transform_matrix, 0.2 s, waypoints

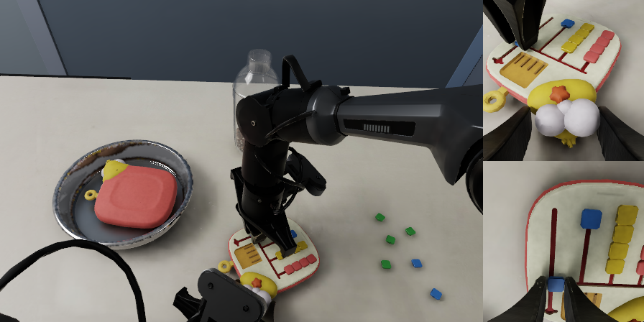R 282 -32 33, -4 2 -100, -88 -48 3, 13. L 177 -25 24, 74 -43 -52, -50 -87 0, 54. Camera 0 7 509, 68 -2 -73, 3 -100 4
right matrix: 0.481 -0.876 -0.042 0.282 -0.876 -0.482 0.020 -0.032 -0.038 0.027 -0.999 0.033; gripper: 0.013
left matrix: 0.453 -0.497 0.740 0.177 -0.257 -0.868 -0.425 -0.025 0.854 0.002 -0.521 0.024; gripper: 0.054

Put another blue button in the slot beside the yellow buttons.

right matrix: 0.472 -0.881 -0.040 0.281 -0.881 -0.473 0.017 -0.036 -0.033 0.027 -0.999 0.036; gripper: 0.000
left matrix: 0.461 -0.488 0.741 0.179 -0.251 -0.873 -0.419 -0.023 0.851 0.007 -0.525 0.024; gripper: 0.013
